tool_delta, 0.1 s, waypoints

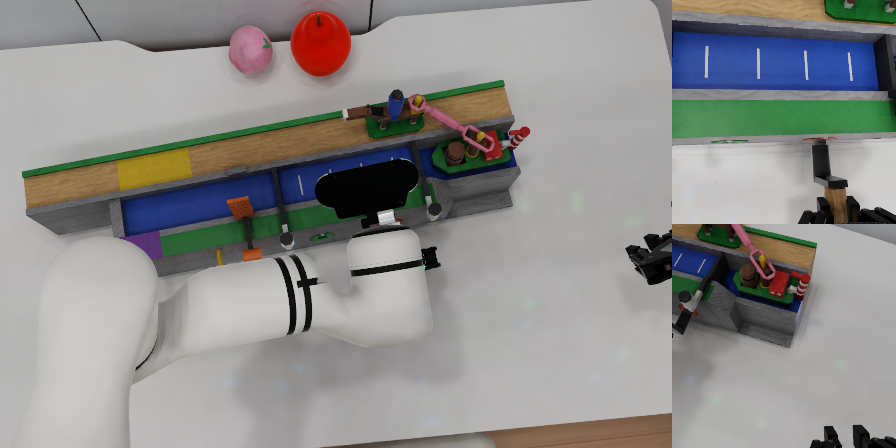R 345 760 169, -18 94 29, 86 0 52, 19. L 81 850 170, 12 97 22, 97 -17 20, 17. Camera 932, 0 97 25, 100 0 0

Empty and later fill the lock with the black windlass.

R501500499501501499499 L500506501498500499483
